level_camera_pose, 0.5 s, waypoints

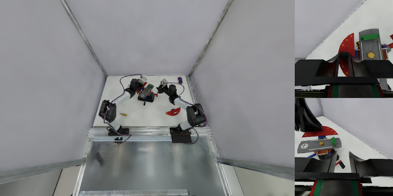R 101 770 566, -62 15 77, 76 -12 64, 42. L -93 784 601, 36 45 82, 77 35 -53, 26. Camera 970, -2 87 49, 100 2 0
R525692391438515577576488564042 L477696400536545582577535447026

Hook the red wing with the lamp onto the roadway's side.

R525692391438515577576489564041 L480699398536546581576536446000
